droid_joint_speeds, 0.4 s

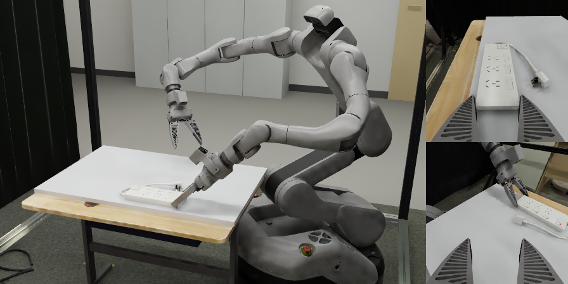R joints 17 -65 -79 -88 38 -7 67, 509 -132 124, -3 70 -72, 100 4 0, 101. L joints 23 52 38 -104 -49 48 -9, 622 132 23, 55 -45 -71, -64 -77 -1, 90. Camera 1063 1685 826, -32 -88 -34, -94 34 0

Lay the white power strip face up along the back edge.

[0.00, 0.00, 0.00, 0.00, 0.00, 0.00, 0.00, 0.15, 0.01, 0.01, -0.01, -0.01, 0.00, 0.00, 0.00, 0.13]
